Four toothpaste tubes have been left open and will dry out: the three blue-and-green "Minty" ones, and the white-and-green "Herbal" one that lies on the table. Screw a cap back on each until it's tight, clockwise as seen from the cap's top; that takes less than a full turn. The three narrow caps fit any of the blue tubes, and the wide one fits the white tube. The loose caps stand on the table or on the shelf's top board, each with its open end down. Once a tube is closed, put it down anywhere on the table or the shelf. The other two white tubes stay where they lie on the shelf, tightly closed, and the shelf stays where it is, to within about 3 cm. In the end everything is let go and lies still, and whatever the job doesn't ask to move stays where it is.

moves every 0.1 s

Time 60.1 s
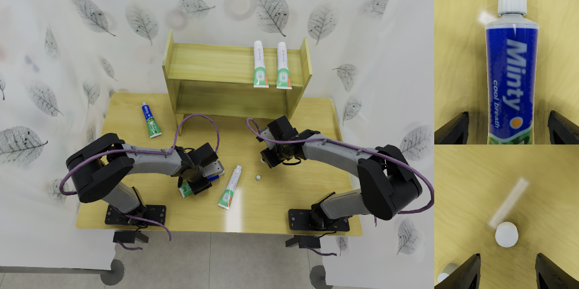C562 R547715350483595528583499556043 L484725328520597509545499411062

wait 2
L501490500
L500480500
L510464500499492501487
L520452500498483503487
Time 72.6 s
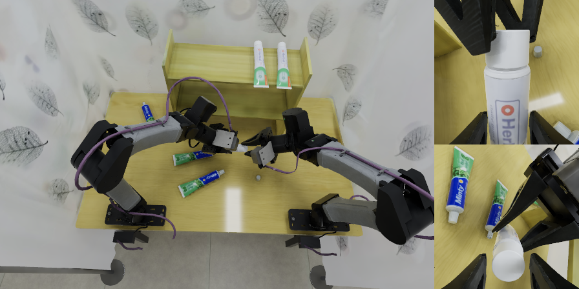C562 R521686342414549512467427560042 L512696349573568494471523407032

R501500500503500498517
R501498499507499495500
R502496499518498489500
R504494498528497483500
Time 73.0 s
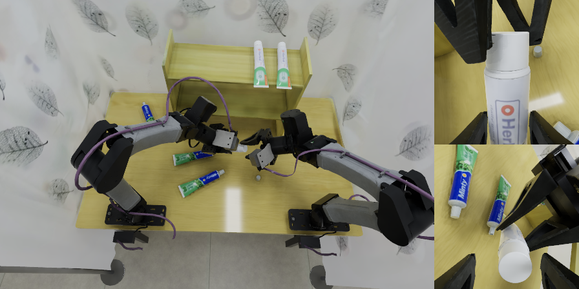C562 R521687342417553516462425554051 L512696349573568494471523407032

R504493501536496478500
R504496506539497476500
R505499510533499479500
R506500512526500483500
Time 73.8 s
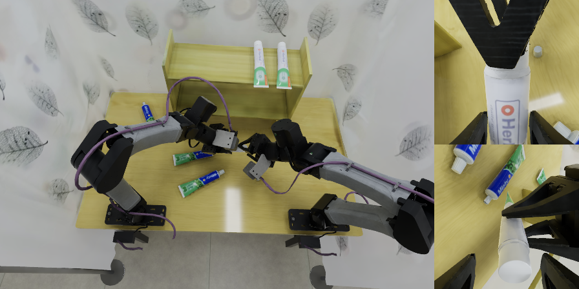C562 R522688343431563537440422519051 L512696349573568494471523407032

R502494502503499499500
R501494501503499500500
R500494501
R500495501
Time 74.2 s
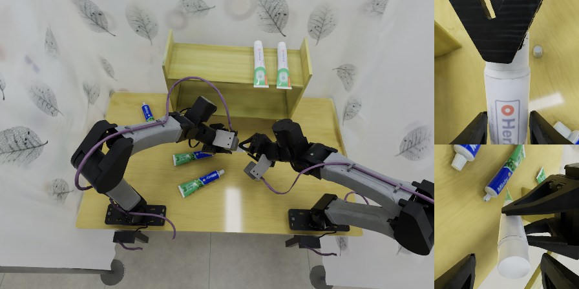C562 R522687343431562538439422517051 L512696349573568494471523407032

R500496501
R499497501
R499497501
R499497501
R499497501
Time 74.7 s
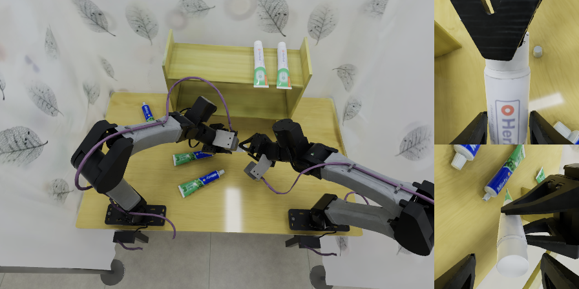C562 R522687343431562538439422516051 L512696349573568494471523407032

R499498501
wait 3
R498501502
R497502503499499501500
R495502504
R493503504498498501500
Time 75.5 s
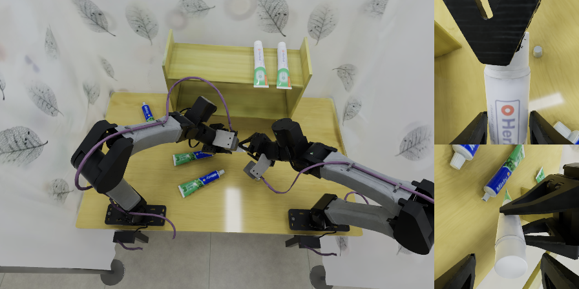C562 R522687343431562537439423517051 L512696349573568494471523407032

R494502503499498501500
R495501502
R497500501
R497500501
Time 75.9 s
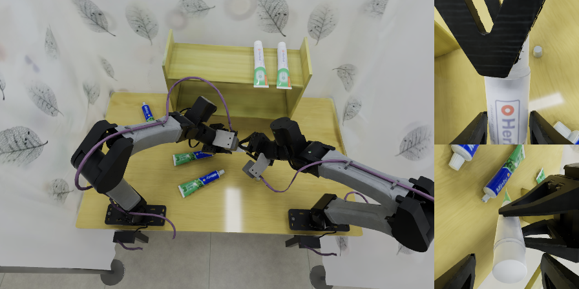C562 R521687343431563537439423517051 L512696349573568494471523407032

R497500501
R497500501
R498500501
hold
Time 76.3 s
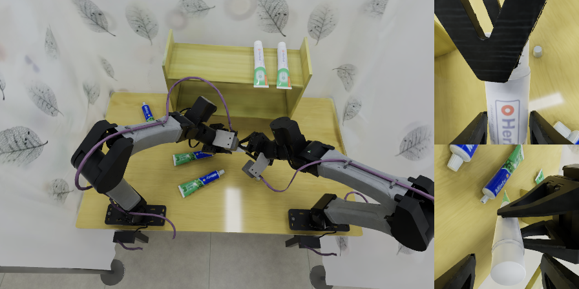C562 R520688344430562536439422516051 L512696349573568494471523407032

hold
hold
hold
hold
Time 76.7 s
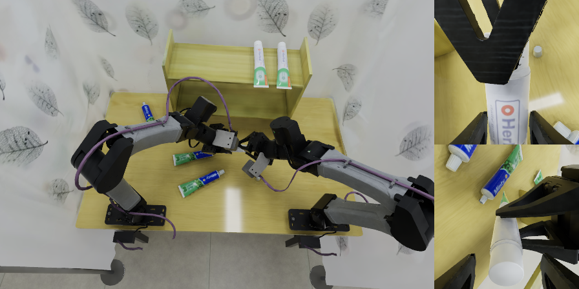C562 R520687344430562536439422516051 L512696349573568494471523407032

R500501500500500500487
R501501500500500500487
R501501500500500500473
R501501500500500500480
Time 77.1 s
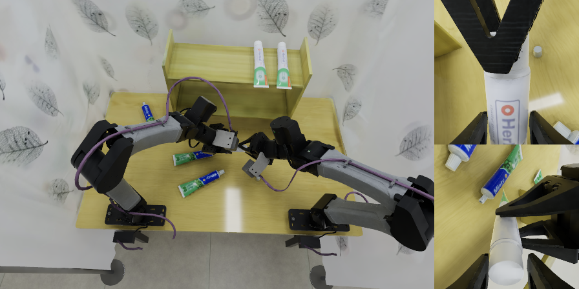C562 R520687344430562536439422516027 L512696349573568494471523407032

R500501499499500500489
R500500499500499500495
R499502500500500500495
R498503500500500500495
R497503501500501500505
R496504502
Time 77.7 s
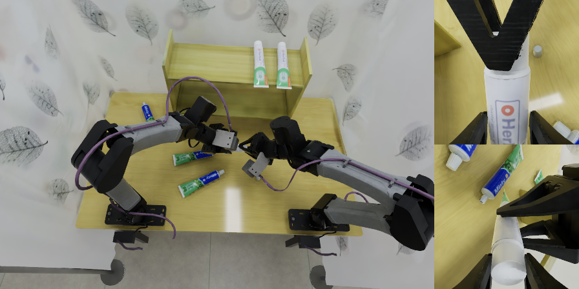C562 R520688344430562536439422516024 L511696349573569494472522407032

R497504502
R498503501
R499502500495506502500 L501498500
R499502500489511505500 L501498500
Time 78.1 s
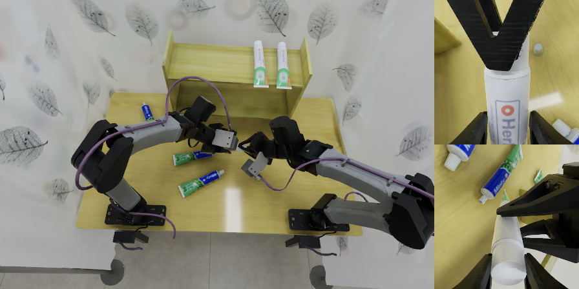C562 R520688344430562536440422518024 L511697349572569495472522406032

R499502500479520511500 L501498500
R499502500471526515500 L501498500
R499502500466531518500 L502498499
R499501500463534520500 L502498499
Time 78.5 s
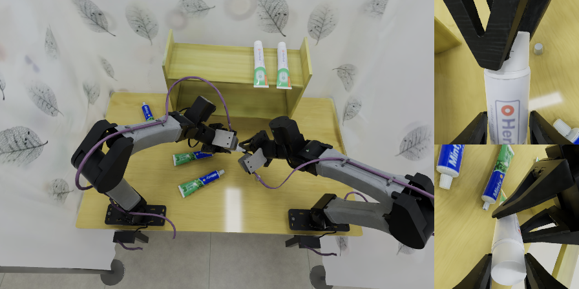C562 R520688344430562536458424550024 L511697349572569495472522406032

R499501501462535521500 L502498499
R499501501461536521500 L502498499
R498500501460536522500 L501498499
R498500501460537522500 L501498499
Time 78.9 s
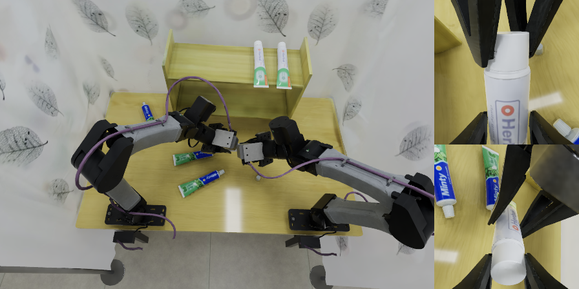C562 R519688344431563537491443581024 L511697349572569495472522406032

R498500501459537522500 L501499499
R499499502458539523500 L502498500
R499499503456541524500 L502498501
R499498503456541525500 L502497501
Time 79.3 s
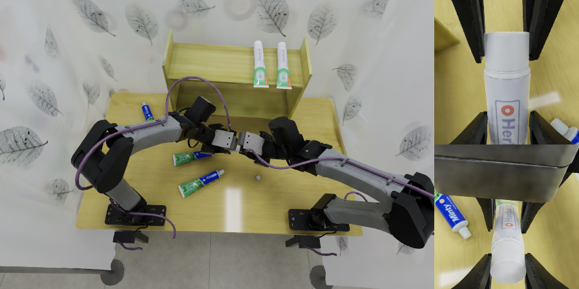C562 R519688344432564536527476593025 L511697349572569494472521406032

R498498503456541525500 L502497501
R498498503457540525500 L502498501
R499498503456542525500 L502498501
R499498503456542525500 L502498501
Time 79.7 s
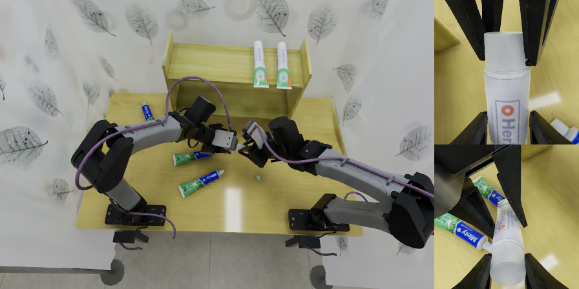C562 R519688344432564535558517580025 L511697349572569494472521406032

R499498504456542525500 L502498501
R499499504457541524500 L501498501
R500498504456542525500 L501498501
R501499503456542524500
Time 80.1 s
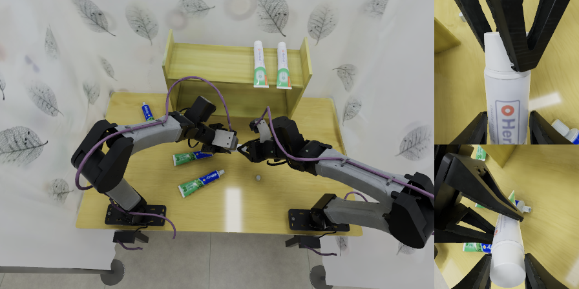C562 R519687345432564535572554543025 L511697349572569494472521406032

R501499502456541524500
R502499501457540524500
R502499501456541524500
R503499500456541524500
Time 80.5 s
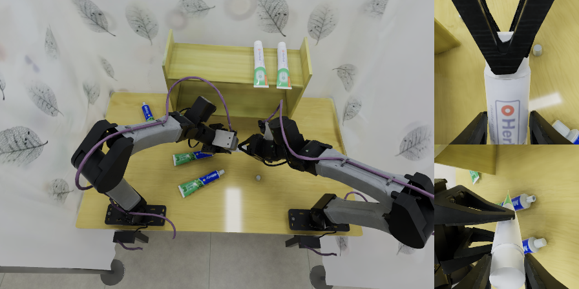C562 R519687345432564535567574494025 L511697349572569494472521406032

R503499500457540524500
R503498499456540524500
R503499499458538523500
R502498499461535522500
